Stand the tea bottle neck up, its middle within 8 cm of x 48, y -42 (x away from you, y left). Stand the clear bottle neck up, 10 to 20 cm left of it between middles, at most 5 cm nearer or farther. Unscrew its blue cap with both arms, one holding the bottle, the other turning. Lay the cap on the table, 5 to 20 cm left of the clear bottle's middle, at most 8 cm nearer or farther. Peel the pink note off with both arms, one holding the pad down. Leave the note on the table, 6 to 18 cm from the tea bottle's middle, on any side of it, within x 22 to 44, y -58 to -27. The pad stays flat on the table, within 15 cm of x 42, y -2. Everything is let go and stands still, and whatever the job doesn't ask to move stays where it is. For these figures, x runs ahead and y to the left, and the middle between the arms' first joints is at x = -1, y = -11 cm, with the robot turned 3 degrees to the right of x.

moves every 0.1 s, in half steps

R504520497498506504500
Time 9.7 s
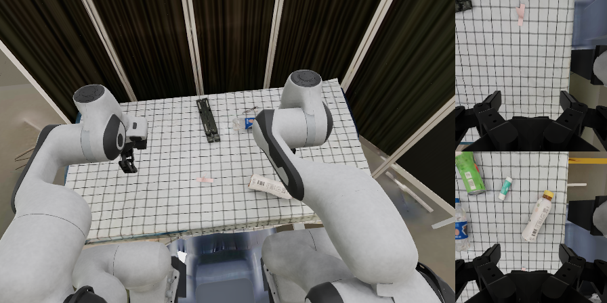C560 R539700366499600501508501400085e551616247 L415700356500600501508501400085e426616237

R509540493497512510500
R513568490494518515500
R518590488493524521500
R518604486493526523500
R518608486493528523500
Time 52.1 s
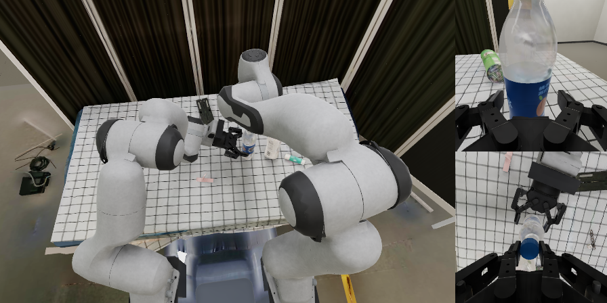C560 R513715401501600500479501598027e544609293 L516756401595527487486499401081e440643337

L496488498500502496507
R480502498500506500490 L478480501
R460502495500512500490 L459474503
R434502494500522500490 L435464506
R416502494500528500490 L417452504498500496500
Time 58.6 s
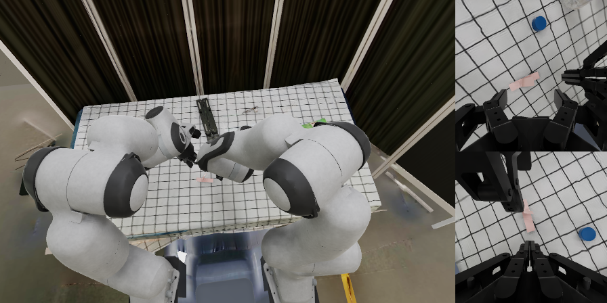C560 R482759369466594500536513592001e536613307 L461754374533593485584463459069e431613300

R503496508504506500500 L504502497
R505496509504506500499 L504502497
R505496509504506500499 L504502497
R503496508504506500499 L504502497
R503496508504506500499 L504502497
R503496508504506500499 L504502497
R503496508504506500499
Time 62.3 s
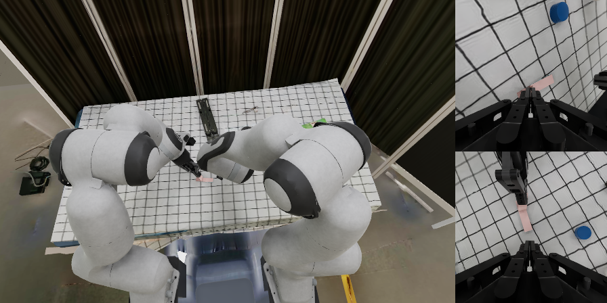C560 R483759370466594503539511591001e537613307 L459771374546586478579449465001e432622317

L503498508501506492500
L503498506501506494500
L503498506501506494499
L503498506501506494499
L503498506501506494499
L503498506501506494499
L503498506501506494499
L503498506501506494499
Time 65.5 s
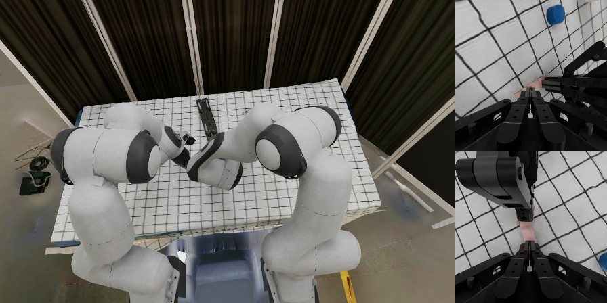C560 R471775371466594504539511591001e534626331 L459771375548584477576446464001e431623319

R495528511 L494490503
R495530511 L492484503
R495530509 L489478505
R495530509 L483464506
R495530509 L479450508
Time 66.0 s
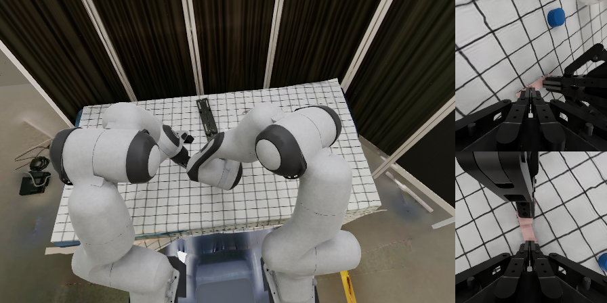C560 R471775372466594504539511591001e534626331 L458769376549584477576446464001e431623318

R495530509 L473436509
R495530509 L471426509
R495508509 L471428505
R495488509 L473434503
R503468508 L480452498
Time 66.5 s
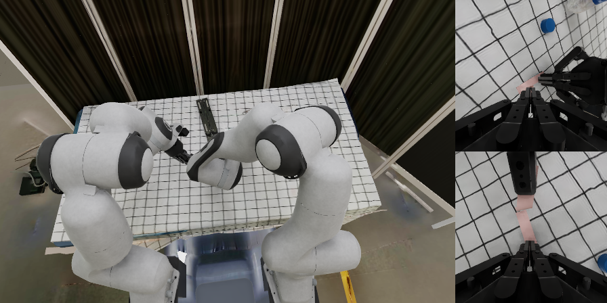C560 R471775372466594504539510591001e534626330 L454760379549584477575446462001e429619313

R509454505 L485468494
R514446502 L489482493497498506499
R519446496 L489488491497498506499
R519452490 L493490491
R518462486494500497499 L495490491
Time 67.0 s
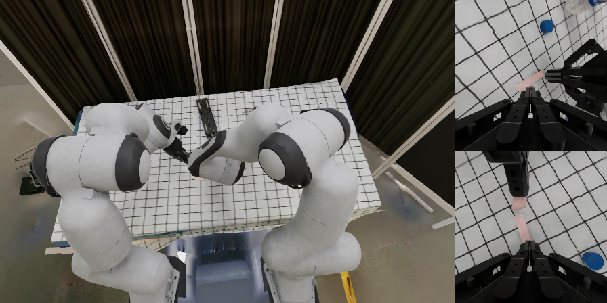C560 R472767374465594505539509592001e535621324 L453758379549584477575446462001e428618311

R518470484494500497499 L495490491
R516474484494500499499 L495492491
R516476486494502499499 L495492491
R516476488494502499499 L497494492
R514480488494502499499 L499496492
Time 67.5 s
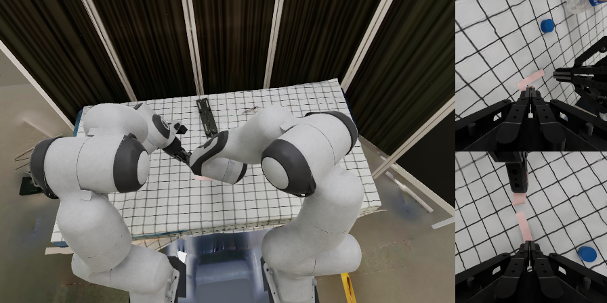C560 R474764374466594505538509592001e536618319 L453757379548585477576447463001e428618310

R510484487494502499499 L501498494
R506488487494502499499 L500498496
R503492488494502499499
R503494488494502499499
R501494490494502499499
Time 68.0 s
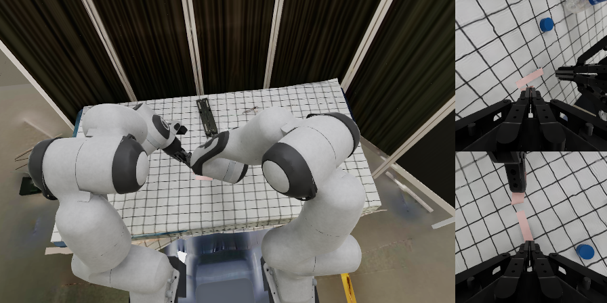C560 R475763373466594505538509592001e536617317 L453756378548585477576447463001e428617310

R501494490494502499499
R501494490494502499499
R501494490494502499499
R501494490494502499499
R503494492
R505496495
R504498498
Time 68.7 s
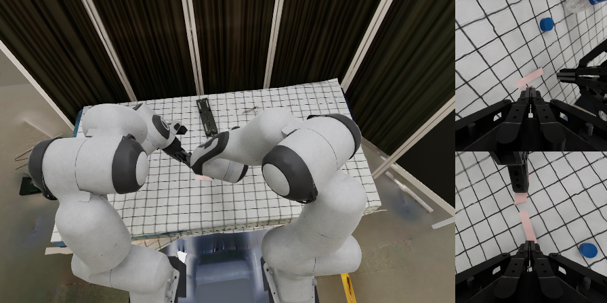C560 R475762372466594503539511592001e536616315 L453756378548585477576447463001e428617310

hold
hold
hold
R502504500
R502504500
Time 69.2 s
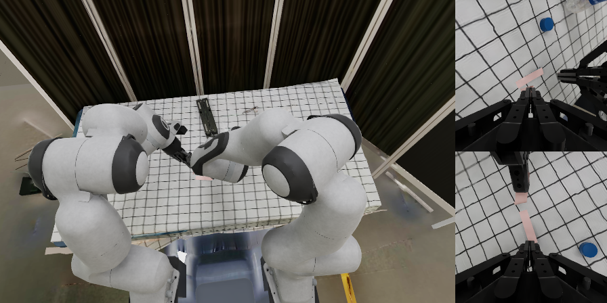C560 R475762372466594503539511592001e536616315 L453756378548585477576447463001e428617310

R502502500
hold
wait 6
R504482502
R504460500
R516434498500502498499
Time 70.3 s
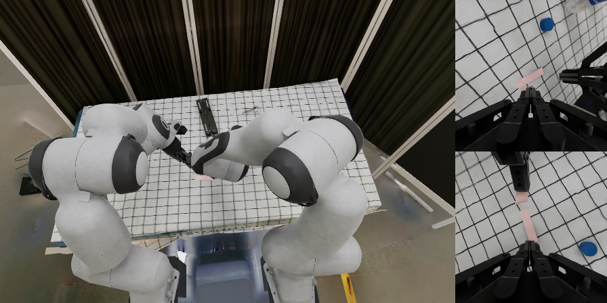C560 R475760372466594502538512591001e536615312 L453756378548585477576447463001e428617310

R529414495500504496499
R535408492501504494499
R552410486503506492499 L511500495500496502499
R563414481503506490499 L521498492500490502499
R573418479503506490499 L531496490500486504499
